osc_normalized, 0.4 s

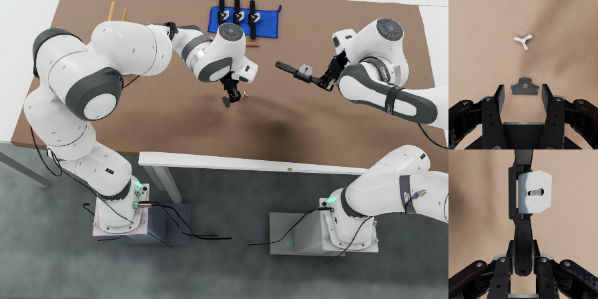R 365 -278 150, 18 20 -96, 92 -37 10, 24. L 357 41 47, 3 -1 -100, -90 -43 -3, 53. Camera -299 25 1114, 37 2 -93, 7 -100 1

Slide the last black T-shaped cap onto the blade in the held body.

[-0.004, -0.002, 0.003, 0.005, -0.002, 0.000, 1.00, 0.000, -0.002, -0.087, -0.004, -0.001, 0.010, -0.21]
